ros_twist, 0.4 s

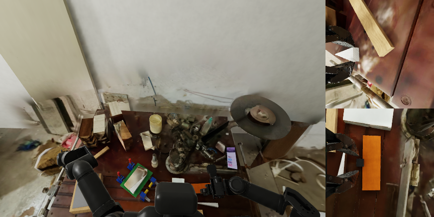R 262 -237 73, 19 3 -98, 13 -99 0, 39. L 466 703 15, 48 15 -86, -29 96 0, 35. Camera -92 34 1226, 68 4 -74, 7 -100 1

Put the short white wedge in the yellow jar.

right_twist: {linear: {x: 0.000, y: 0.000, z: 0.000}, angular: {x: 0.00, y: 0.00, z: 0.00}}
right_gripper: {position: 0.040}
left_twist: {linear: {x: -0.080, y: -0.025, z: 0.113}, angular: {x: 0.00, y: 0.00, z: 0.00}}
left_gripper: {position: 0.000}
